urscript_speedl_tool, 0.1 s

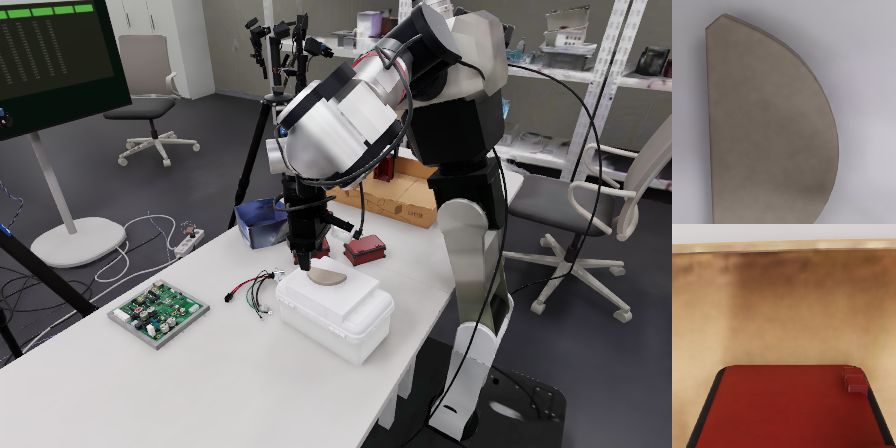R 199 632 1542, 1 100 1, 84 0 -54, 73. L -56 544 741, 6 100 -2, -32 0 -95, 66. Camera 745, 0 53 85, 100 0 0

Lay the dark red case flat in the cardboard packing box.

speedl(in_tool([-0.058, -0.006, -0.029, -0.01, 0.71, 0.11]), a=5) # right
rq_move(162) # right
speedl(in_tool([0.000, 0.000, 0.000, 0.00, 0.00, 0.00]), a=5) # left
rq_move(62) # left
